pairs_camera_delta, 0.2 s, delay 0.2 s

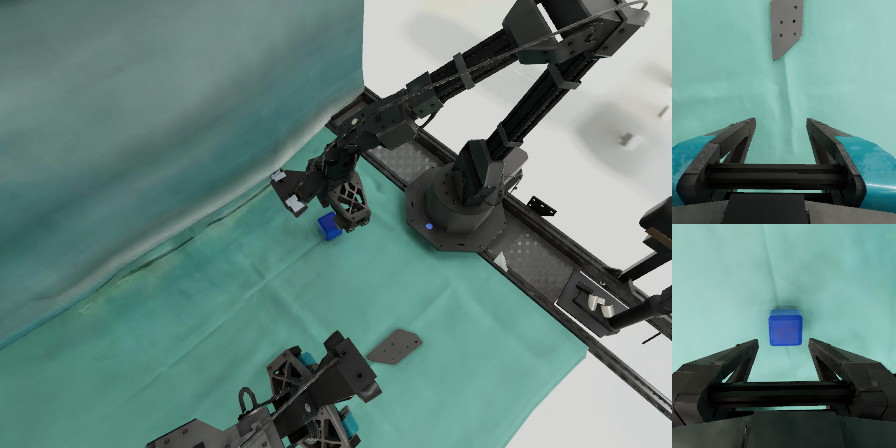R -8 -16 722, -15 54 83, -51 -76 40, 56. L -6 259 567, 36 18 92, 59 71 -37, 56. Camera 689, 0 -47 -89

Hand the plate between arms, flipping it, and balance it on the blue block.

R: position x=-6 y=+15 z=-39 rotation rx=-1.8 ry=-13.2 rz=+3.1 grip=+1 | L: position x=+59 y=-29 z=+26 rotation rx=+0.0 ry=-0.2 rz=+0.9 grip=+1
